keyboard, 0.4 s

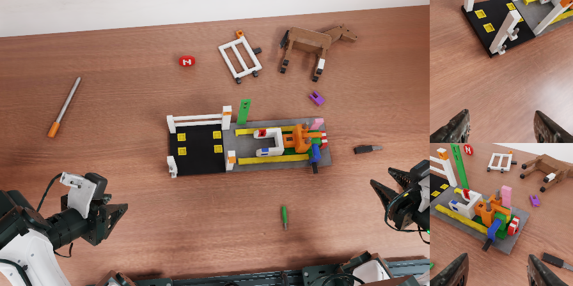R 351 692 169, -47 45 76, 85 -1 53, 43. L -198 737 126, 56 66 50, 82 -34 -46, 45. Camera 910, 1 94 33, 100 -1 0

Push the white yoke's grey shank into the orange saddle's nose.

R> x1 L> d23 f24 s7 k15 e2 j3 x1
